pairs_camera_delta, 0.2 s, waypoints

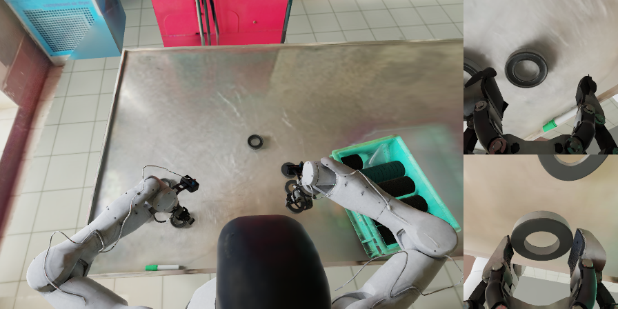R 250 193 1054, -15 54 83, 98 -1 19, 74. L -191 231 1044, 18 46 87, 77 49 -41, 93. Camera 1096, -1 -47 -88

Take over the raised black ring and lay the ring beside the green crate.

R: position x=+17 y=+1 z=+11 rotation rx=+3.5 ry=+4.4 rz=-5.8 grip=-14 | L: position x=-18 y=+7 z=+8 rotation rx=-0.5 ry=-5.6 rz=+3.6 grip=+1
